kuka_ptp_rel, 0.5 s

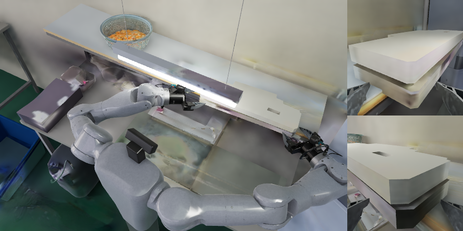R joints 7 -37 -40 -33 113 -10 81, 580 -349 368, 53 83 -16, 84 -54 -4, 82. L joints 59 -36 -59 -122 -67 30 4, 497 55 370, 73 -66 -18, -67 -74 -1, 82. Camera -257 -386 1325, 49 39 -78, 62 -78 0

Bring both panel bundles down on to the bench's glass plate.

R: PTP_REL {A1 3.98, A2 3.19, A3 -1.20, A4 -9.22, A5 -2.70, A6 -1.08, A7 -5.72}
R: GRIP(76.0)
L: PTP_REL {A1 -2.21, A2 -3.32, A3 2.11, A4 1.06, A5 0.94, A6 1.80, A7 1.81}
L: GRIP(76.0)
